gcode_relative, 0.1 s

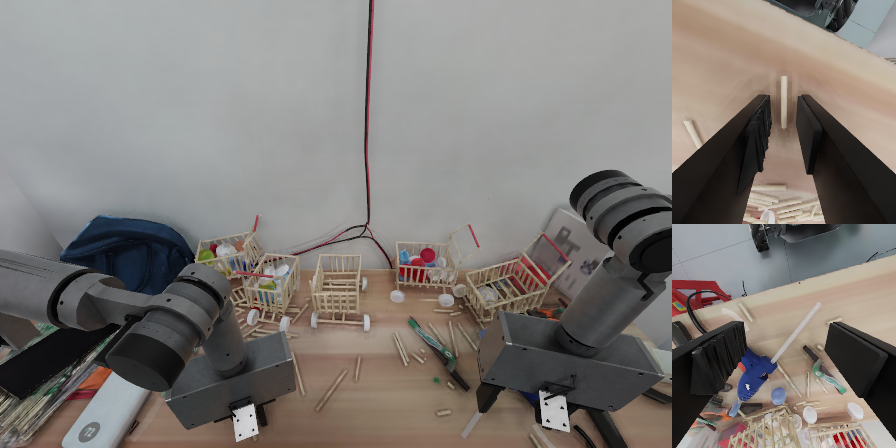R 568 -254 83, -1 1 -100, 24 97 0, 72. L 579 124 13, -1 0 -100, -34 94 1, 22. Base. Camera 397 1 524, 80 -1 -60, 0 -100 1

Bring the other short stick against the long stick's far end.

T2 G91 G1 X0.1 Y0.0 Z7.9 A0.0 B0.0 C0.0 S21.9
